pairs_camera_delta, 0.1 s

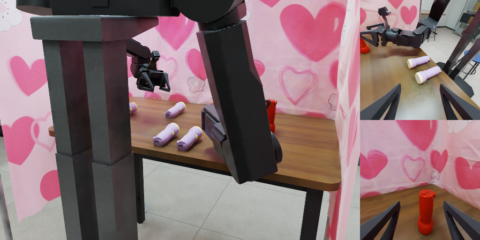R 269 -64 1054, 78 -28 56, 63 24 -74, 73. L -71 -113 1118, 50 56 -66, -82 6 -57, 65. Camera 377, 0 -95 -30

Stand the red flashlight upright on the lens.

done
